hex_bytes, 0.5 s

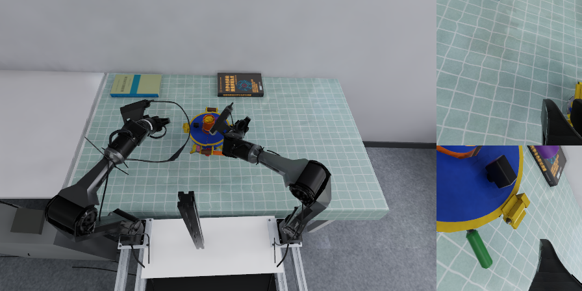R 96 757 547, 22 61 76, 55 -72 42, 31. L -228 714 534, 3 73 69, 96 -21 18, 17. Camera 968, 1 85 52, 100 -2 0

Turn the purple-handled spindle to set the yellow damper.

9537D575167298F424AEF800800800800800800D52
